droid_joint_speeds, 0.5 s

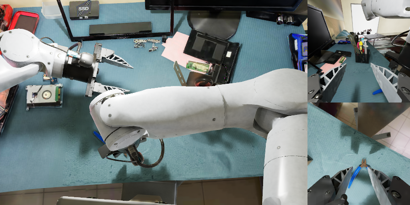R joints -26 -75 -7 -113 -25 -24 86, 188 52 60, -9 0 -100, -55 83 5, 36. L joints 16 -28 18 -94 -62 -19 -49, 348 64 153, -4 -94 -34, -100 5 0, 62. Camera 103 -21 807, 28 2 -96, 7 -100 0

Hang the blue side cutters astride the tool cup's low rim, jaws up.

[0.09, -0.14, -0.10, 0.12, 0.13, 0.08, -0.02, 0.52, 0.00, 0.00, 0.00, 0.00, 0.00, 0.00, 0.00, 0.20]
